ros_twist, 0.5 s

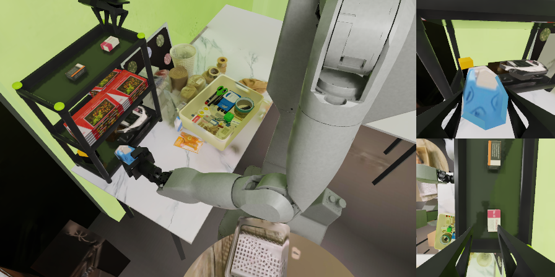R 682 71 510, 0 37 -93, 100 -2 -1, 45. L 570 289 115, 97 -22 -10, -22 -98 0, 71. Camera 47 654 1022, 25 -52 -82, -90 -44 0

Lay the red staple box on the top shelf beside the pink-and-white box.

right_twist: {linear: {x: -0.089, y: -0.017, z: 0.004}, angular: {x: 0.13, y: -0.01, z: 0.02}}
right_gripper: {position: 0.046}
left_twist: {linear: {x: 0.087, y: -0.005, z: 0.003}, angular: {x: 0.00, y: -0.01, z: -0.02}}
left_gripper: {position: 0.060}
